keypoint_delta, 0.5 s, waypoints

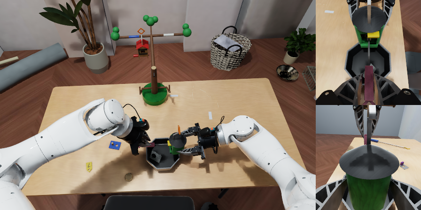R 73 850 401, -94 33 -7, -7 1 100, 56. L -46 821 390, 51 86 4, 10 -1 -99, 14. Camera 974, -1 82 57, 100 1 0

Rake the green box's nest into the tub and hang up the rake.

R500500500497501540503500460 L528508503499499513501499486
